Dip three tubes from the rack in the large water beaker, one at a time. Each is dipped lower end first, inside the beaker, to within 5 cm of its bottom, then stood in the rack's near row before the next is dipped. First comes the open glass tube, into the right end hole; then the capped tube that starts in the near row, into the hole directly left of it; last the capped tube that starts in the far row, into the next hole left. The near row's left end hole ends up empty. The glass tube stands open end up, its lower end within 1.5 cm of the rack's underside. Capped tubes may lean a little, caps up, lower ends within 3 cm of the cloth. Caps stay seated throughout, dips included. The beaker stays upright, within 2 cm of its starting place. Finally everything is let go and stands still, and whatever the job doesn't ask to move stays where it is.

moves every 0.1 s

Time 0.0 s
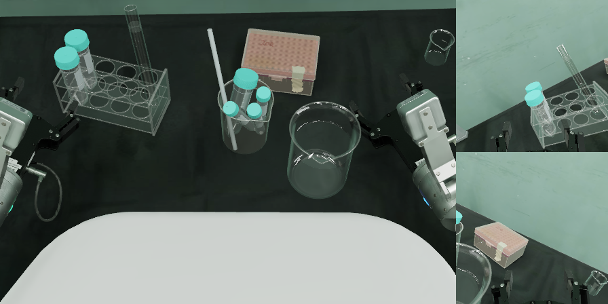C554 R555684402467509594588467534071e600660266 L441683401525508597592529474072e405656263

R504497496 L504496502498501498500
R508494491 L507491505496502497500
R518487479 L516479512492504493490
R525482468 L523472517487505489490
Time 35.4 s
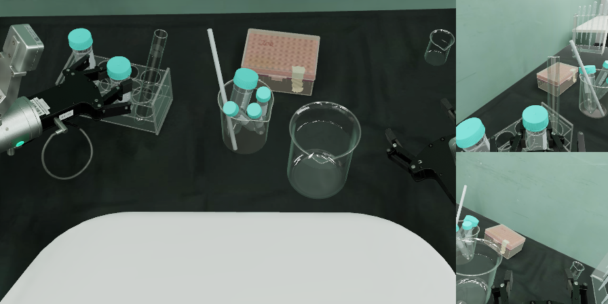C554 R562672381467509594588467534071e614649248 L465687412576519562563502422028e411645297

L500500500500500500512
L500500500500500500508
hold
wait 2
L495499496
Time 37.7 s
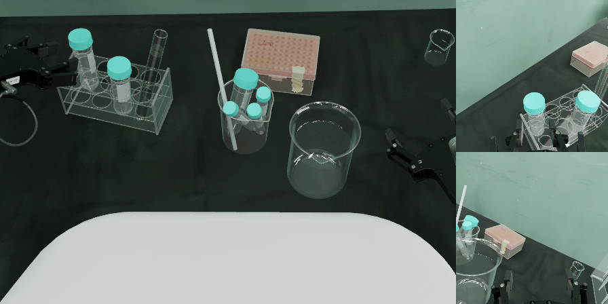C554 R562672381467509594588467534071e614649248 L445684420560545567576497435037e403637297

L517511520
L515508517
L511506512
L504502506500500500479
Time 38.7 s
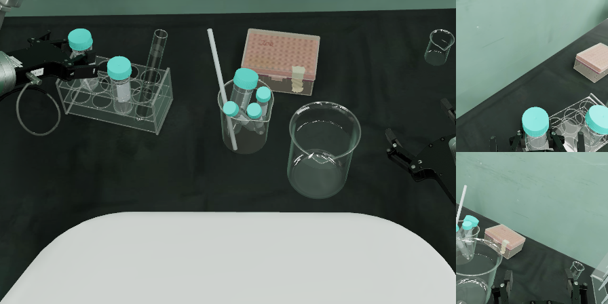C554 R562672381467509594588467534071e614649248 L450687425560544567576496435027e410637304

L500489499
L499480498502500500490
L499472499503500500490
L499464499
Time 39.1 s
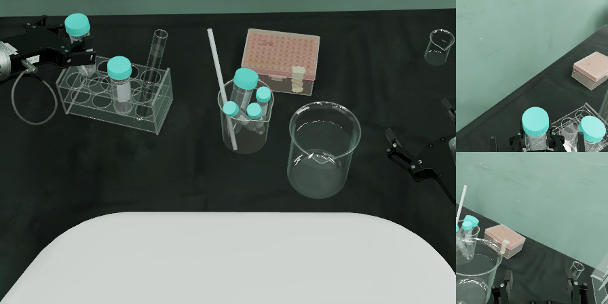C554 R562672381467509594588467534071e614649248 L451678425560542568575498434027e406636302

L499461499
L499460500502500500490
L499460501
L499471500
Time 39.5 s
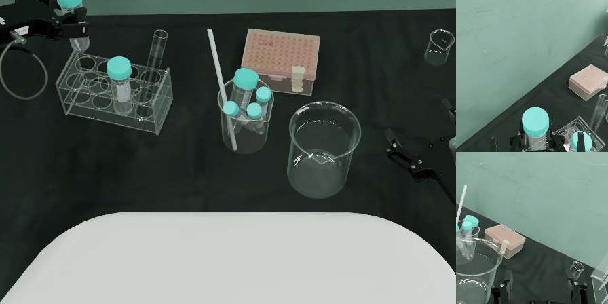C554 R562672381467509594588467534071e614649248 L451664425560542568575499434027e402633300

L498479501
L498490501
L499495501
hold
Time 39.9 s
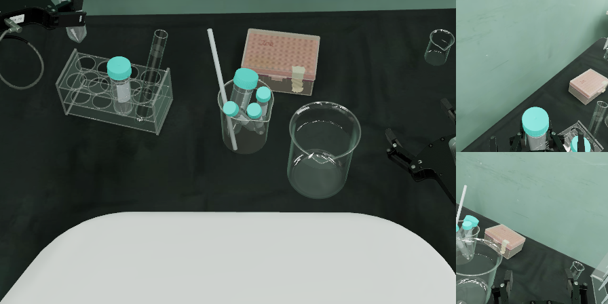C554 R562672381467509594588467534071e614649248 L450660425560541568575499434027e400632300

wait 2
L501496495
L504494490500501500490
L515491478499503501490
L525488469498504502490
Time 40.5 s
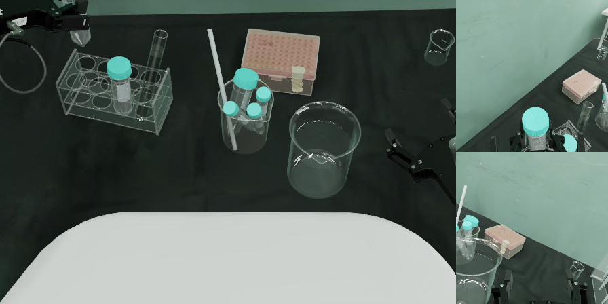C554 R562672381467509594588467534071e614649248 L454657419561543567574499433027e398632297

L539488466499505502490
L549491468499505501490
L557496472498505501490
L559497478498505501490
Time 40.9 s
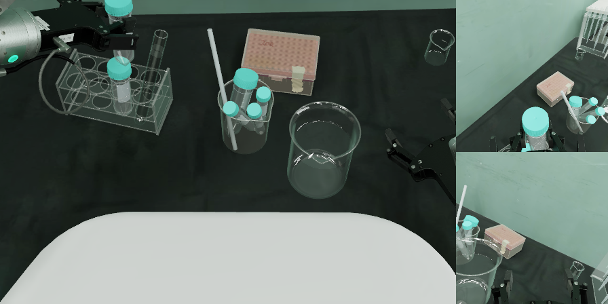C554 R562672381467509594588467534071e614649248 L473653407563546562570500429027e397634294

L563498480499506501490
L563500481499505501490
L564500481498505501490
L564499480498506501490
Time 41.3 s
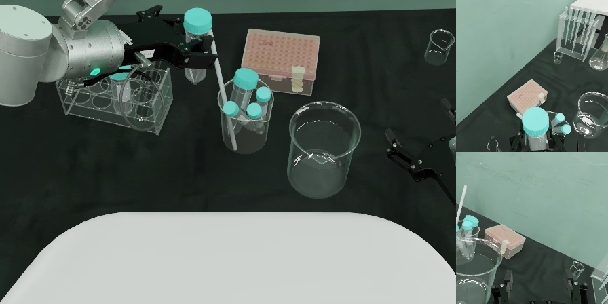C554 R562672381467509594588467534071e614649248 L498653399566549557566499424027e406639299

L563497481499506501490
L563497482499505501490
L563500481498505501490
L563502481498506501490
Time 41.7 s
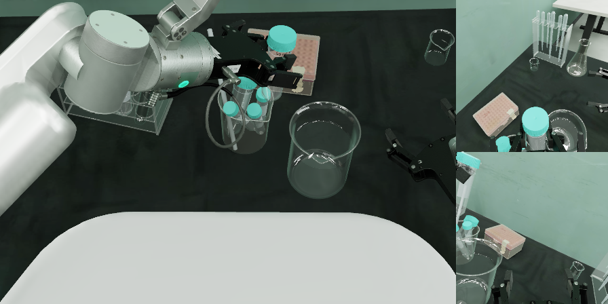C554 R562672381467509594588467534071e614649248 L522653391569551551560499420027e419642305

L551515485499505501490
L541526488499504501490
L524540492
L513546495
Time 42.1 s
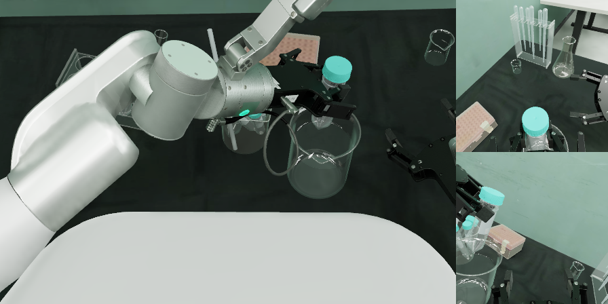C554 R562672381467509594588467534071e614649248 L536664387570552548557499418027e428645306

L504545497
L502539496
L501528498
L501522498
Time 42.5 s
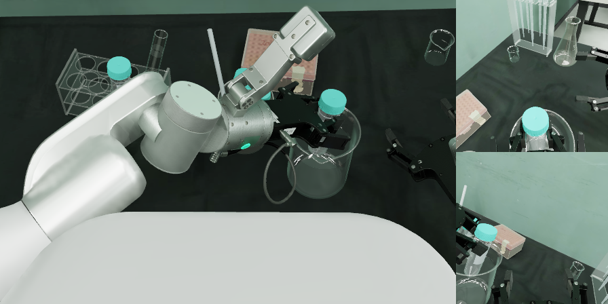C554 R562672381467509594588467534071e614649248 L536677386570553548557499418027e429648304

L502511498
L502505498
L502501499
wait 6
L500494499
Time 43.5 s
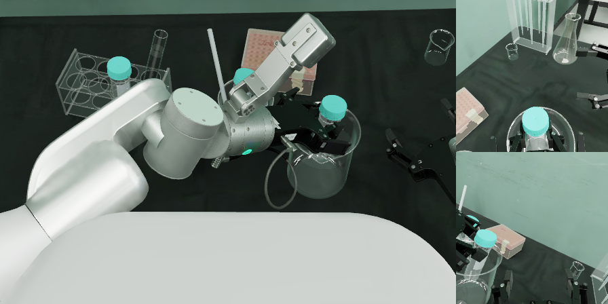C554 R562672381467509594588467534071e614649248 L537679386570553548557499418027e429648303

L500487499
L499468501
L497453503
L488447506
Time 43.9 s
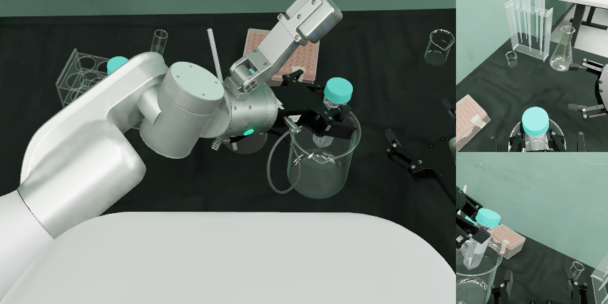C554 R562672381467509594588467534071e614649248 L537669385570554546556498417027e429646305

L479449507
L461463511502499498490
L448476513503499496490
L436493516502498497490
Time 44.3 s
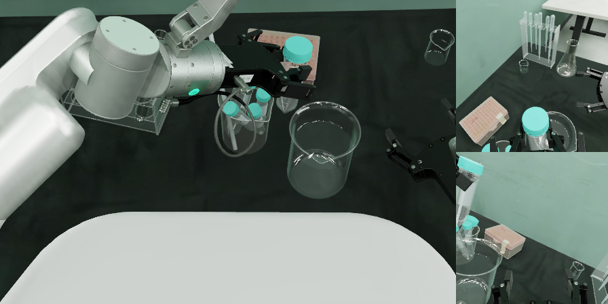C554 R562672381467509594588467534071e614649248 L521654389573550547556497417027e417641305

L435498515502499497490
L433502517501498498490
L433503519501498498490
L434502521502498497490
